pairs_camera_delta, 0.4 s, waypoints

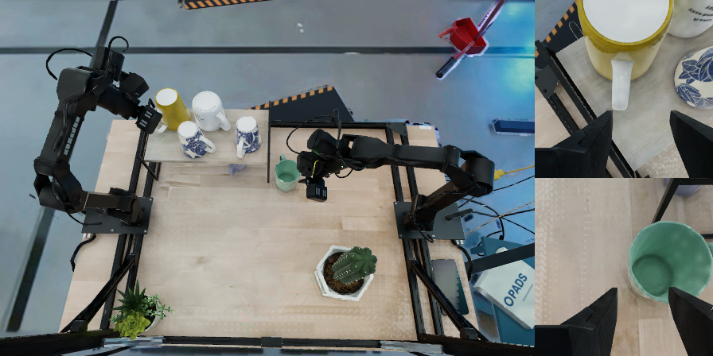R 107 -7 970, -54 26 80, 6 -94 34, 34. L -346 -177 902, 26 11 96, 81 51 -28, 38. Camera 1037, 0 -40 -92

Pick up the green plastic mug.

R: position x=+2 y=-1 z=-3 rotation rx=+0.1 ry=+0.1 rz=+0.0 grip=+1 | L: position x=+41 y=+0 z=-15 rotation rx=-5.7 ry=+3.5 rz=-9.7 grip=+1
